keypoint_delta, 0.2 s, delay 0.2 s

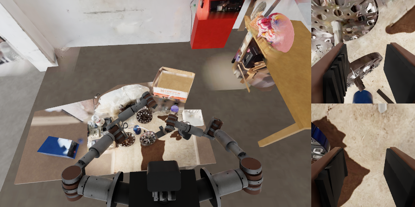R 25 1241 403, -15 97 19, 88 4 47, 34. L -68 1184 608, 7 99 15, 81 4 -58, 30. Camera 1336, -2 88 48, 100 2 0

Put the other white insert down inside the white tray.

R486527594515504469505505468 L479487532499498504503500494
